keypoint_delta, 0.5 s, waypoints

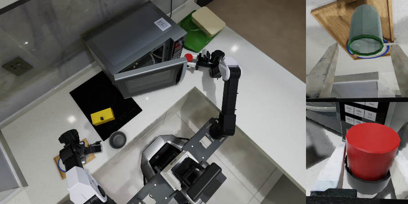R 240 835 615, -96 4 28, 28 2 96, 56. L -385 838 6, -32 94 -7, 23 1 -97, 68. Camera 926, 0 94 34, 100 0 0

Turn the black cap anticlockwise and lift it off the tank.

R502446474512509546492520467 L539473513537517524510496526
